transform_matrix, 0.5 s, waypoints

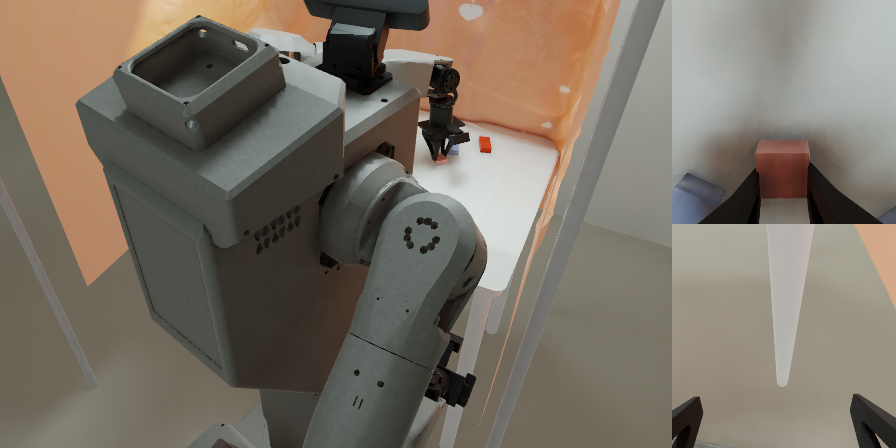R 239 -166 -192, 78 14 -61, 18 -98 0, 89. L 646 153 19, -6 -12 -99, -89 45 0, 27. Base. Head 22 52. Camera -485 -474 912, 56 49 -67, 66 -76 0
right matrix: 0.603 0.179 0.778 0.239 0.109 -0.984 0.142 -0.166 0.790 -0.001 -0.613 -0.192; gripper: 0.089
left matrix: -0.450 -0.891 -0.056 0.646 -0.883 0.454 -0.121 0.153 0.133 -0.005 -0.991 0.019; gripper: 0.027
base: 0.000 0.000 0.000
head: 0.384 0.905

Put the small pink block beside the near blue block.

right matrix: 0.603 0.180 0.777 0.239 0.109 -0.984 0.143 -0.166 0.790 -0.001 -0.613 -0.192
left matrix: -0.458 -0.887 -0.066 0.643 -0.879 0.463 -0.114 0.153 0.131 0.006 -0.991 0.028; gripper: 0.022
